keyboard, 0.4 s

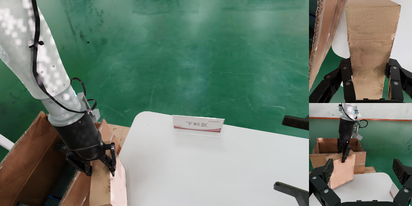R 144 259 118, -88 14 45, 44 -8 89, 97. L -201 503 180, 2 98 -18, 99 1 16, 46. Camera 724, -9 76 64, 99 11 0

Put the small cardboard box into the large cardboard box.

L> d17 r55 w4 e13 x45
